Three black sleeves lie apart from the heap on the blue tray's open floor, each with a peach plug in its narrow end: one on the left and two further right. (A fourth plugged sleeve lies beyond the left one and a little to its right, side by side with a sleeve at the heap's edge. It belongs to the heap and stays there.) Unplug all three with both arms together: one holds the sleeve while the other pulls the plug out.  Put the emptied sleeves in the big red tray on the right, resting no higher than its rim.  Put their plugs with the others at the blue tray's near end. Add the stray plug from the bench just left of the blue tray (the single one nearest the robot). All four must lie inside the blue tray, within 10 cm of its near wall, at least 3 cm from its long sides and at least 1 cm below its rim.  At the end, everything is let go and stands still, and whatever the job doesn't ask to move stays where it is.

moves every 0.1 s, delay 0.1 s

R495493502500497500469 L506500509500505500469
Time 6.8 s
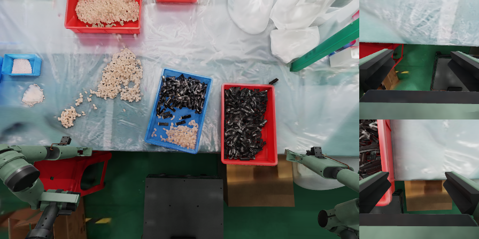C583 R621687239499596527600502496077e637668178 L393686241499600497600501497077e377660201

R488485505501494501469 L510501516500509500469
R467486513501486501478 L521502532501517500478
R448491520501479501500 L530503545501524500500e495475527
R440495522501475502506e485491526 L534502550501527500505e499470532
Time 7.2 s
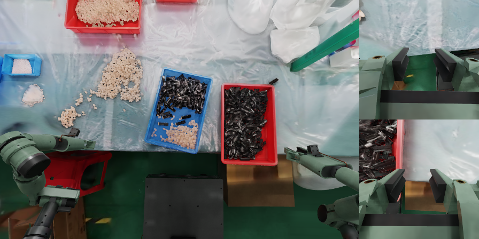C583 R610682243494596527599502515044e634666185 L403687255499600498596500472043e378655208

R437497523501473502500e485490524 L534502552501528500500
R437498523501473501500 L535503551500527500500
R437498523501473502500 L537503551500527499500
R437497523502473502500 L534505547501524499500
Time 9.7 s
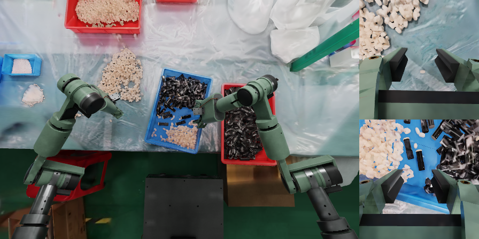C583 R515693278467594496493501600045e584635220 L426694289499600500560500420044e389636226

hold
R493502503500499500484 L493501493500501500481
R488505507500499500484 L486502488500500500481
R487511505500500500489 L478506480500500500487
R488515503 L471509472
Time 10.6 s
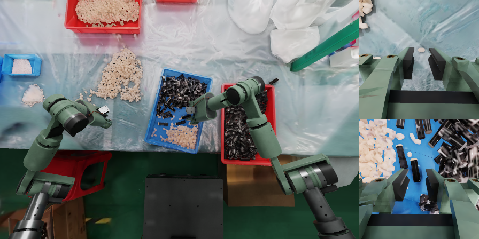C583 R508700281467594497493501600027e579633220 L413702276499600500560500420023e376645216

L501507499
L500502499
hold
hold
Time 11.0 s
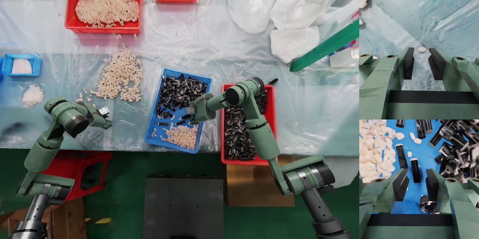C583 R508700280467594496493501600027e578634219 L413702276499600500560501420023e376646215

hold
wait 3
R499503500500501500473 L502508500
R498505499500501500473 L503516500500499500500
R497507498500500499483 L502516500
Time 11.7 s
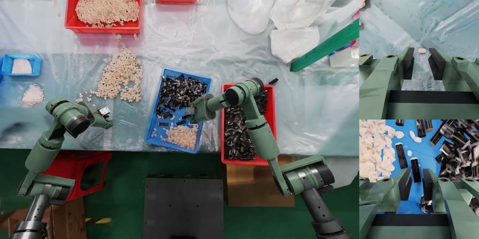C583 R508701280467594497493501600000e578634219 L413705276499600500560501420023e376647214

R498509499 L501512500500499500500
R499508500 L500506500
R499507500 L500502499
R499503500
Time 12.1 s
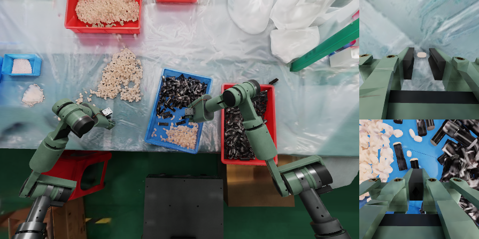C583 R507704280467594497493501600000e577634218 L414709276499600500561501421023e376648213

hold
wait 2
R500502500
R500504500
R498502502500507501500
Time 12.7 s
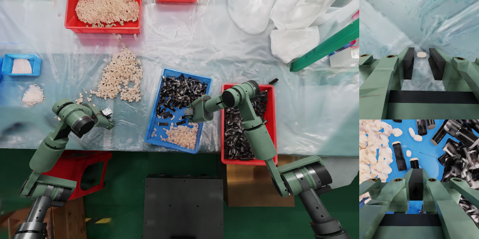C583 R507704280467594497493501600000e577635217 L413709276499600500561501421023e376648213

R497501503500514501500
R497502503500516500500
R497501502500516500500
R497501502500516500500
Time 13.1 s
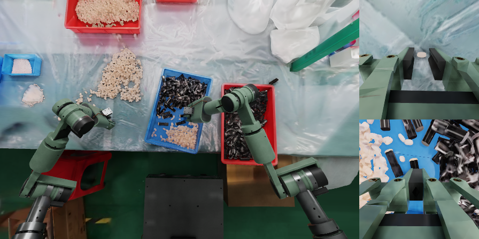C583 R505704282466594505517501599000e577639215 L414709276499600500561501421023e376648213

R498502502500517500500
R498502502500517500500
R497501502500516500500
R497501503500516500500
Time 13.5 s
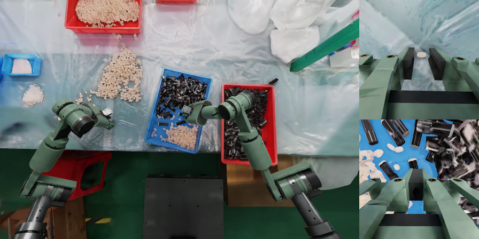C583 R504704283469594514545501589000e576643211 L414709276499600500561501421023e376648213

R498501502500516500500
R498501502500516500500
R497501502500515499500
R500491500499504498500
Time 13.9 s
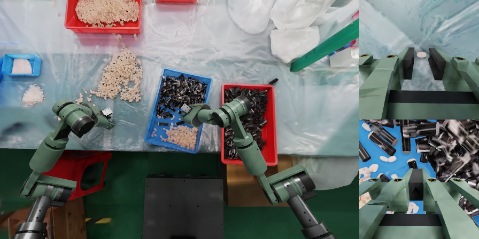C583 R503704284473594521563501577000e574643210 L414709276499600500561501421023e376648213

R504481499498494497500
R507481497497485495500
R509486496495478492500
R505492498497488495500
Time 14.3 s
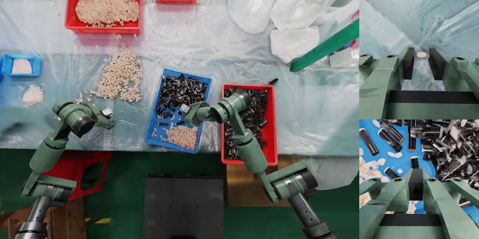C583 R505699281478597510545501589000e572638213 L414709276499600500561501421023e376648213

R500495501
hold
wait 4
R499504499500500500524
R497507498500500500524
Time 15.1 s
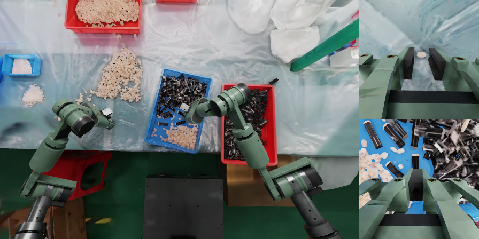C583 R505698282478597509544501590011e571634215 L414709276499600500561501421023e376648213

R497507499500500500520
R499506501
R500504501
hold
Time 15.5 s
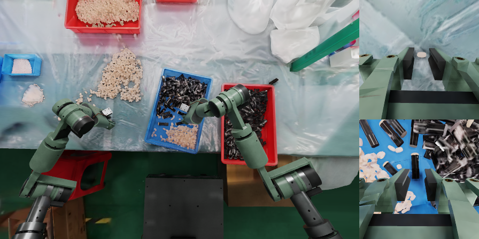C583 R505700282478597509544501590024e571635215 L414709276499600500561501421023e376648213

hold
hold
R497506501500502499500
R495513503499504498500
R495512501
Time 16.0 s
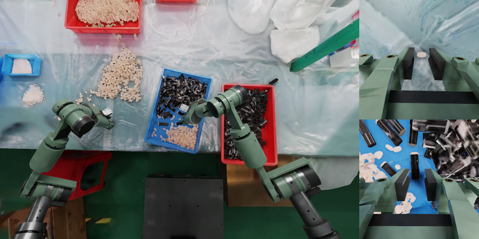C583 R504704282480598509546502589024e570634215 L414709276499600500561501421023e376648213

R497510501
R499505501
hold
hold
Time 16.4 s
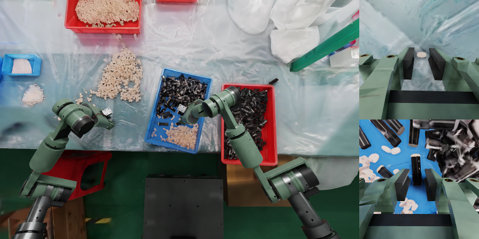C583 R503706282480598508547502588024e568633215 L414709276499600500561501421023e376648213

hold
R499500500501500500477 L499500500500500500483
R499500500500500500477 L500500500500500500483
R500500500500500500487 L500500500500500500489
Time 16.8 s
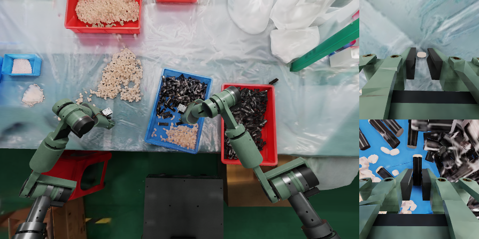C583 R503706283480598509547501588014e568633215 L413709276499600500561501421009e376648213

R500499500500500500488
R500500500500500500488
hold
R502493498 L500491501
R505485497499500501490 L499481502
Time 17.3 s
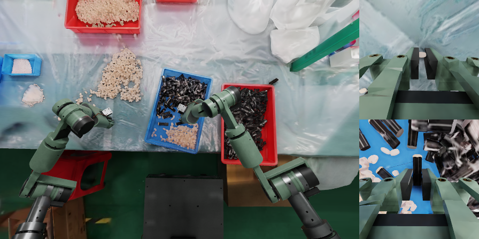C583 R503704282480598509546501589014e571636214 L414707276499600500560501420009e377647215

R507478497502492510490 L507469499501503499500
R510476496505484519490 L516460497501505498500
R514480495506479526490 L518466497501506497500
R514482494507475530490 L517476496501506497500
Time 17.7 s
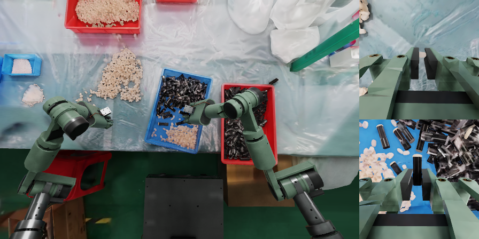C583 R507694280449586506518503598014e583645212 L419693275502600501555500417009e379644218

R512486496505482524490 L530475492501511496500
R507491497502489516490 L543473489501517494500
R503496498501495507490 L555484487502521491500
R501498500 L562495485502523490500
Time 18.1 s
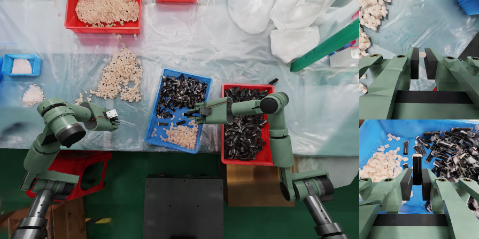C583 R510691279433574501503502600014e593651209 L435684271511599502535498406009e384643221

L563499484502524491500
L563500484502524491500
L562501484502523491500
L562502484502523490500
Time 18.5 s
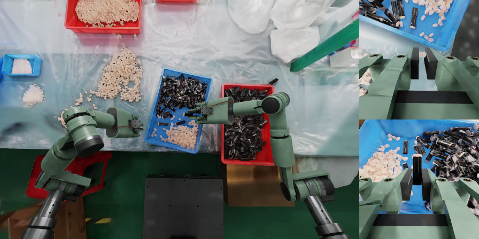C583 R510691279433574501503502600014e594651209 L466685263527596498494499400009e395645221

L549509486501517492500
L532515490500511495500
L522523493500507498500
L515530496500504499500
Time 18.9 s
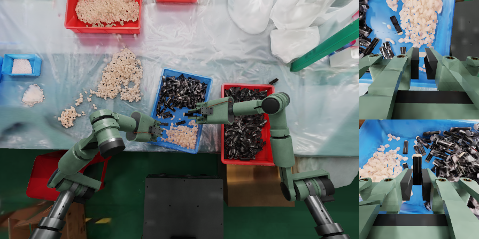C583 R510691279433574501503502600014e594651209 L479690260532594494479501402009e401646220

L510526497
L507519498
Re495500499 L503510499
Re495500499 L501503499
